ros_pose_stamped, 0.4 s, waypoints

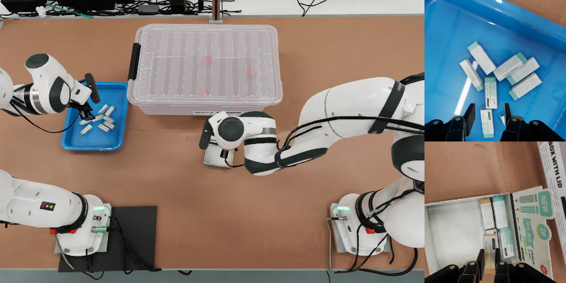R 267 -30 71, 24 -2 -97, 93 -26 24, 18. L 407 554 64, -1 -1 -100, -92 -39 1, 42. Camera -82 21 1040, 35 1 -94, 0 -100 -1
right_pose: {position: {x: 0.2670, y: -0.0305, z: 0.0710}, orientation: {x: 0.790, y: 0.601, z: 0.091, w: 0.081}}
right_gripper: {position: 0.0178}
left_pose: {position: {x: 0.4067, y: 0.5537, z: 0.0645}, orientation: {x: 0.834, y: -0.552, z: -0.003, w: 0.005}}
left_gripper: {position: 0.0420}

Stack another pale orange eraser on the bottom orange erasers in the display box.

right_pose: {position: {x: 0.2702, y: -0.0229, z: 0.0671}, orientation: {x: 0.785, y: 0.607, z: 0.088, w: 0.084}}
right_gripper: {position: 0.0000}
left_pose: {position: {x: 0.4067, y: 0.5536, z: 0.0644}, orientation: {x: 0.834, y: -0.552, z: -0.003, w: 0.006}}
